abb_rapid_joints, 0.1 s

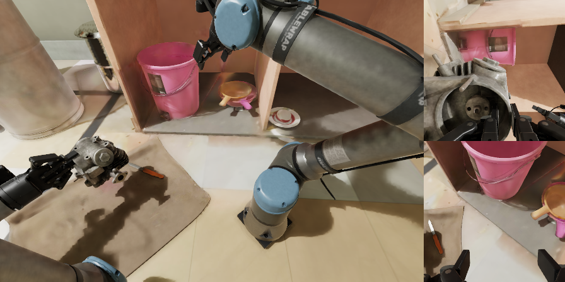R joints -74 -55 -111 -77 83 15, 380 -373 411, 48 -1 -88, -2 -100 0, 87. L joints -58 -87 -128 -131 14 77, 430 115 247, 33 -94 -4, 0 -5 100, 18. Camera -128 -12 692, 57 -39 -72, -59 -81 -3
T_ROB_R: MoveAbsJ [-73.9,-55.3,-110.9,-77.4,83.2,15.2], vmax, fine, tool0;
T_ROB_R: g_MoveTo 87.3;
T_ROB_L: MoveAbsJ [-58.0,-87.1,-127.9,-131.0,14.5,76.9], vmax, fine, tool0;
T_ROB_L: g_MoveTo 18.3;

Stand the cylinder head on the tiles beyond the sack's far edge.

T_ROB_L: MoveAbsJ [-62.7,-91.8,-122.4,-134.7,-0.1,77.8], vmax, fine, tool0;
T_ROB_L: g_MoveTo 0.0;
